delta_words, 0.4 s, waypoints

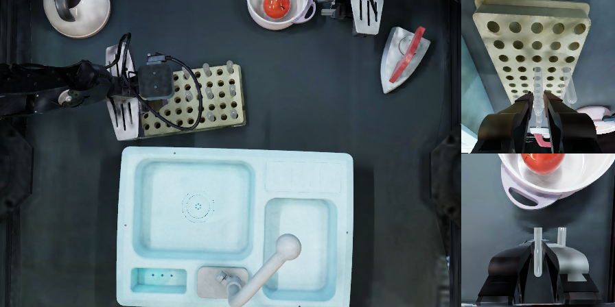R 199 857 308, -34 94 1, 1 -1 100, 9. L -123 801 132, 52 85 7, -13 -1 99, 8. Camera 875, 0 100 4, 100 0 0

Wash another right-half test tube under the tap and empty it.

R right 1 down 2 near 1 tipright 1 close 9 L left 2 down 6 tipleft 1 close 8
